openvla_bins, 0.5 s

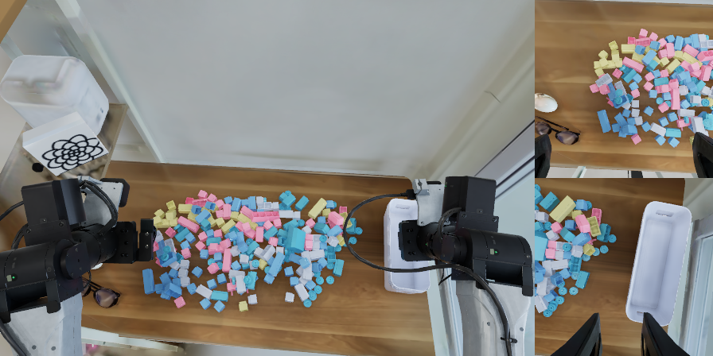R 276 109 666, 0 6 100, 100 -6 1, 29. L -257 98 626, 2 -3 100, 100 1 -2, 98. Camera 924, -2 -47 -88

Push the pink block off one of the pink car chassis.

106 130 177 118 121 113 7 128 128 128 128 128 128 255
